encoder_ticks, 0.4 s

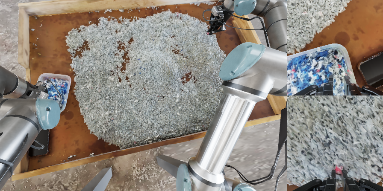R joints 61 -30 43 -97 -87 55, 794 -574 24, -5 8 -100, 99 11 -4, 15. L joints 79 -81 119 -128 -90 -70, 491 347 75, 0 0 -100, -86 51 0, 23. Camera 252 19 730, 28 -14 -95, -20 -98 9
2744,1703,2534,941,1055,2676,15,2948,1130,3404,587,1023,1252,23

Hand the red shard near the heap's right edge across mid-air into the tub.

2769,1583,2622,997,1118,2706,0,2948,1122,3399,599,1023,1252,23
